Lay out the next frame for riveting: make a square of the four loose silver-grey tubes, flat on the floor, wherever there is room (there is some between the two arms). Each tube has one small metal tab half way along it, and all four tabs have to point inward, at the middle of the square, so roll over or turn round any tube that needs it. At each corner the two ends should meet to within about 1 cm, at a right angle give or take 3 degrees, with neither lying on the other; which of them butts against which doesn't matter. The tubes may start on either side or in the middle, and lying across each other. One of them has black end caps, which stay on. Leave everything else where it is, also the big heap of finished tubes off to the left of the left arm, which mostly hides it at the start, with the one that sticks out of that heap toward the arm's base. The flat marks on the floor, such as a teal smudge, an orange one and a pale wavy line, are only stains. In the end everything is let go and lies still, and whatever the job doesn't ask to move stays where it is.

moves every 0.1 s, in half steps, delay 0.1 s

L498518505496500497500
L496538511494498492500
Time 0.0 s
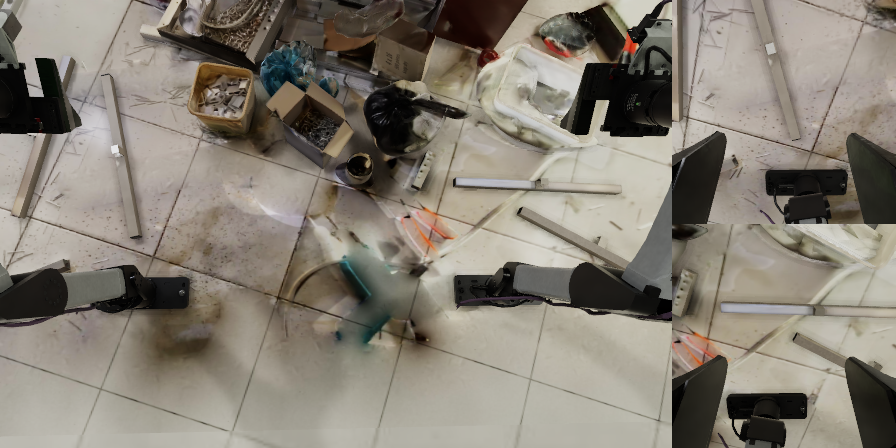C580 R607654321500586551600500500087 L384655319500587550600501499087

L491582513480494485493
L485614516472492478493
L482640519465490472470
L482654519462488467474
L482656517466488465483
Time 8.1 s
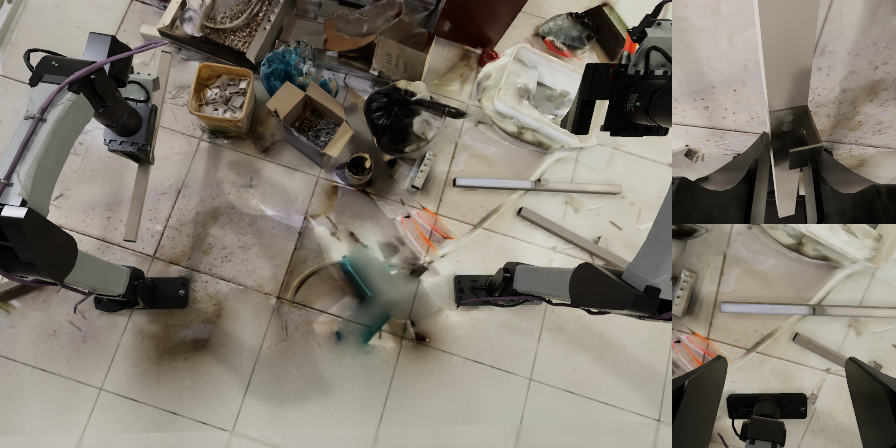C580 R607654321500586551600500500087 L407698316498600502599502484023

L606420466539546541490
L603426465544546537490
L608442461545548534490
L612454461545550534490
L618460456548550528490
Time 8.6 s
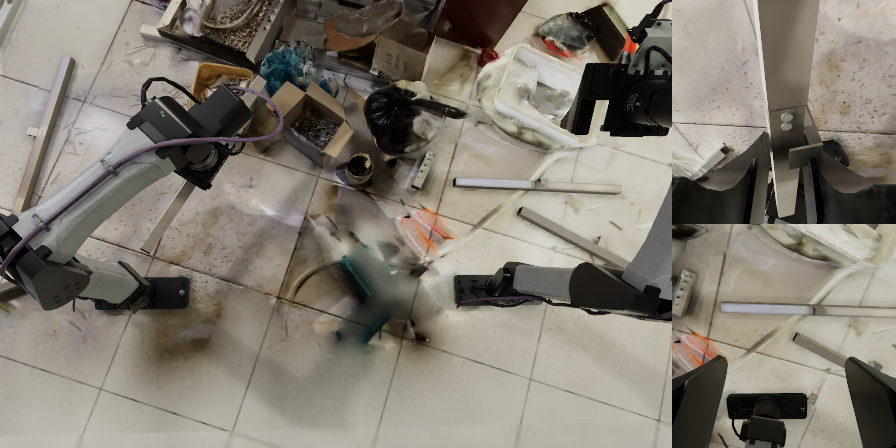C580 R607654321500586551600500500087 L436689304482595524580528447023

L624468453552552527490
L625486446555550523490
L627498445558548520490
L630540453557540518490
L636576461555532514490
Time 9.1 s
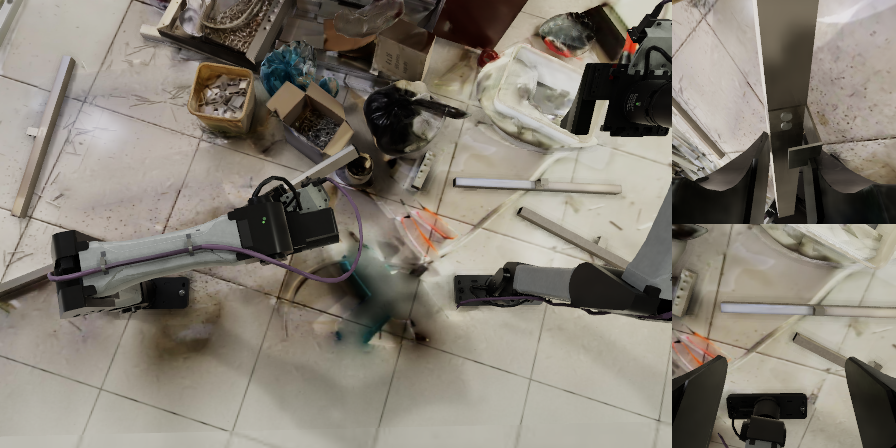C580 R607654321500586551600500500087 L463690285484584552546553429023

L613614483549520515490
L592632499542512514490
L560610516535504508490
L542584524528502503490
L526550528522502496490
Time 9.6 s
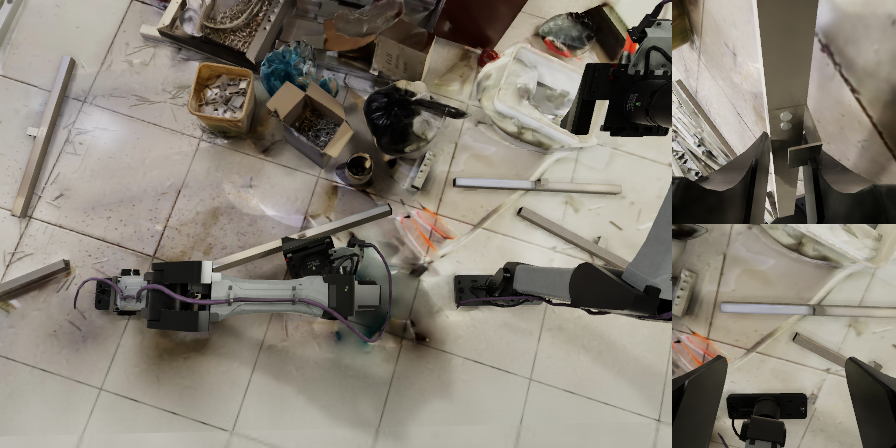C580 R607654321500586551600500500087 L477717276477569568522572434023

L513532527521502497490
L506524532519500498490
L497526537516498501490
L496532529510496502490
L494534520505496502490
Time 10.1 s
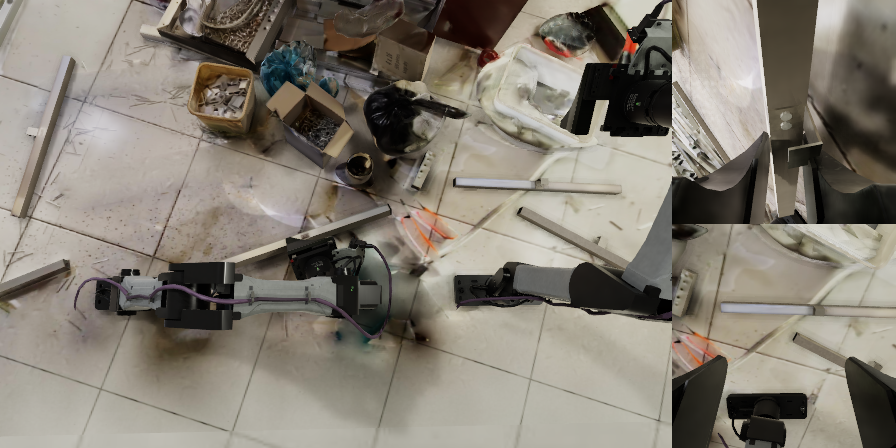C580 R607654321500586551600500500087 L478724277476567570522574437023

L497526517
L498518514
L498512514
L498510514
L498508514
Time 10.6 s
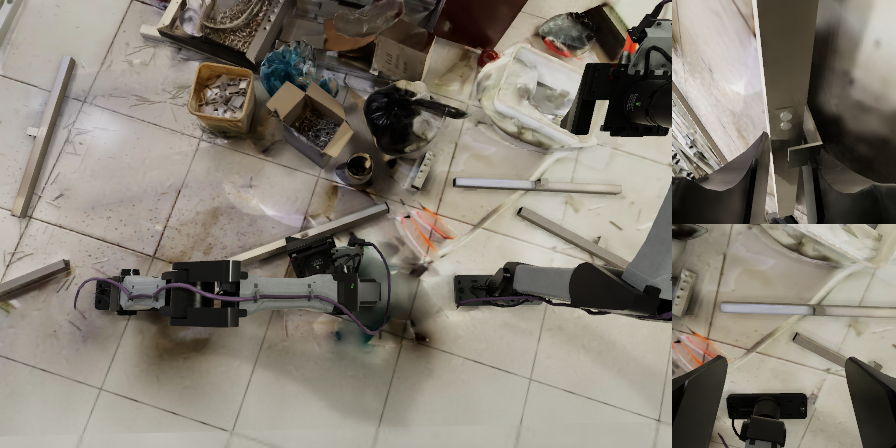C580 R607654321500586551600500500087 L478727278475567570523574437023

L498508514
L498508514
L498508514
L498508514
L498506514
L497504512
L498504510
L499504507
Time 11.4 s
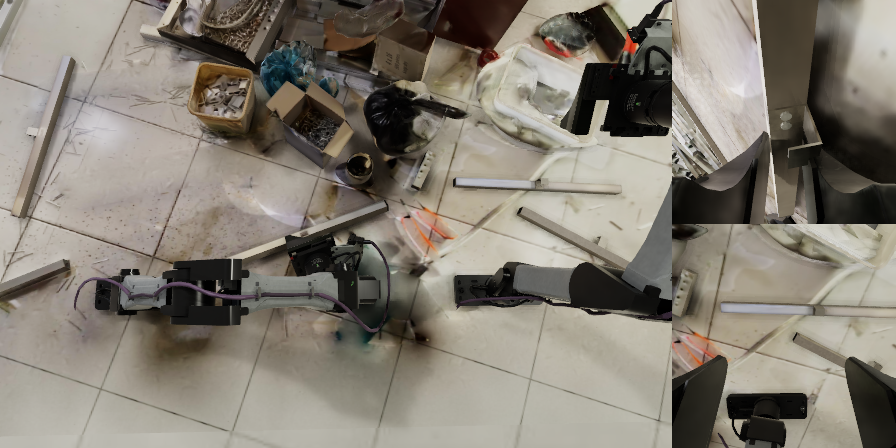C580 R607654321500586551600500500087 L477727279474567570523575438023

L501504506
L501504506
L500504504
L500504504
L500504504
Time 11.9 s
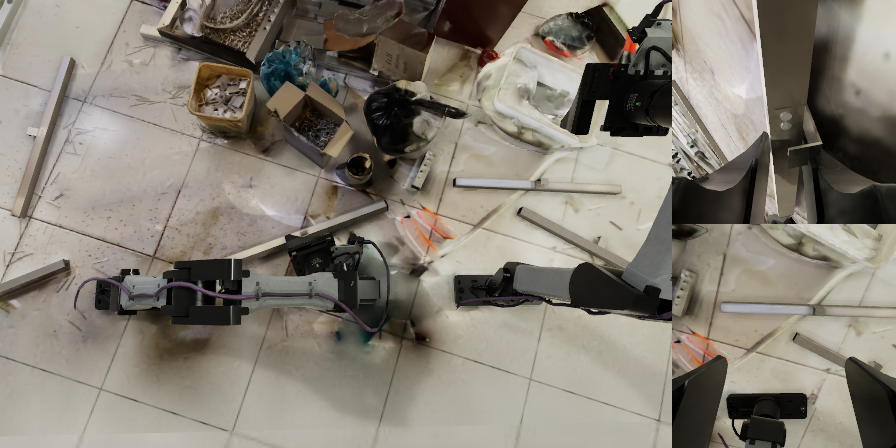C580 R607654321500586551600500500087 L477727279474566571523575438023

L500504504
L502504504
L502504504
L501504502
L501504502
hold
L501504502
hold
L504514494
L506526489501500497490
L507522486501500497514
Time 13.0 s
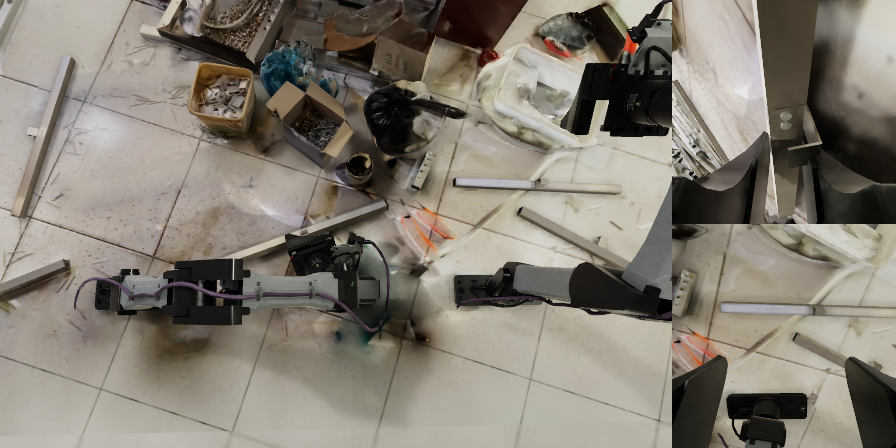C580 R607654321500586551600500500087 L477727280474565572522576439023

L506520484498498496506
L507512481496498495512
L511510475492496493505
L512502468492496493506
L515498460490494493500
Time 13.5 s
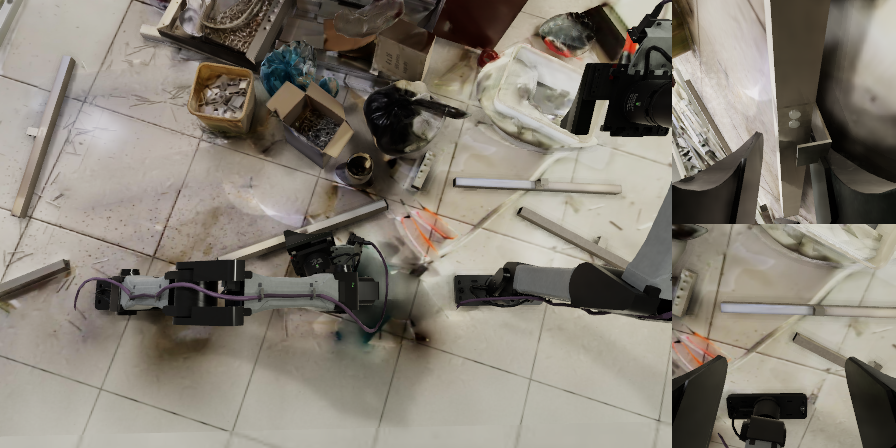C580 R607654321500586551600500500087 L477726281474561575520579442033

L517492452489496494500
L518484450489496494500
L510484460490498498500
L502486475490498502500
L493486485492498506500
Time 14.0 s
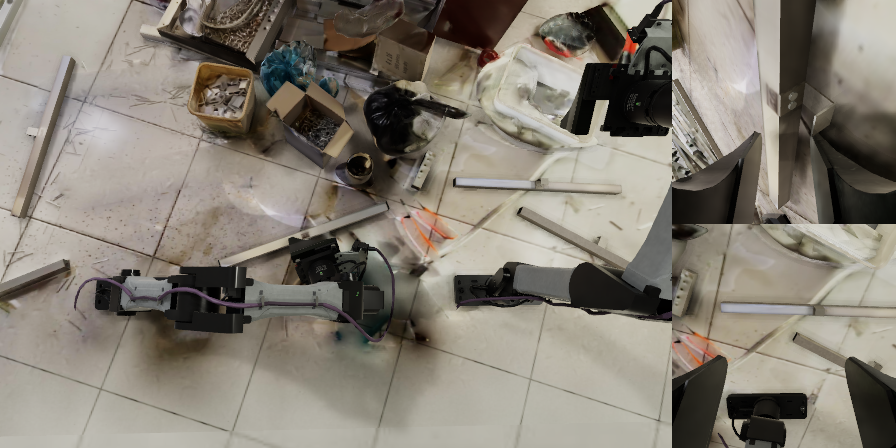C580 R607654321500586551600500500087 L480726276476564574525577441035

L494484487492498506500
L494484487494498505500
L496484486494500505500
L497484488494500505500
L497484488494500505500
L497484488494500505500
L497484488494500505500
L497484488494500505500
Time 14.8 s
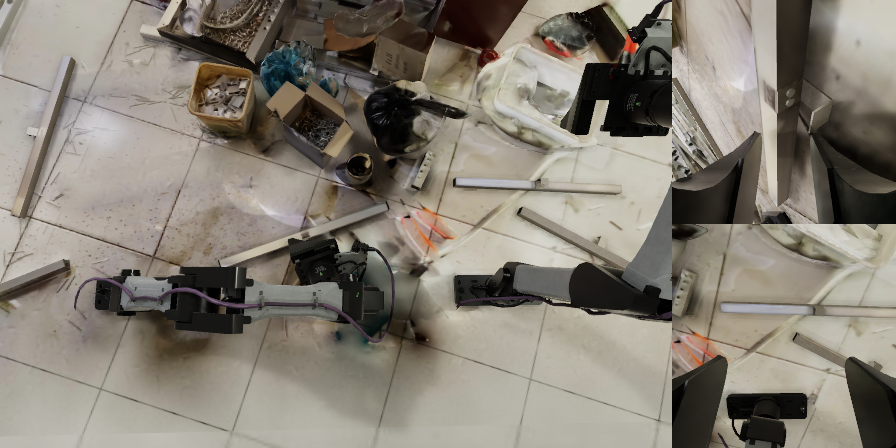C580 R607654321500586551600500500087 L480726276476564573524577441035

L498486490495500504500
L498488492
L498488492
L498488492
L498488492
L498488492
L498488492
L498488492
L498488492
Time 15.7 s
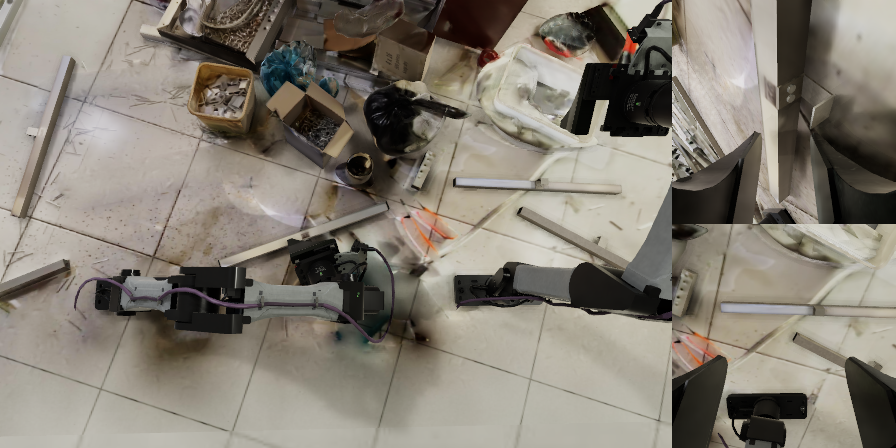C580 R607654321500586551600500500087 L479726275475565572524576440035

L499490494
L497494495
L498496496
L500496496
L501496497
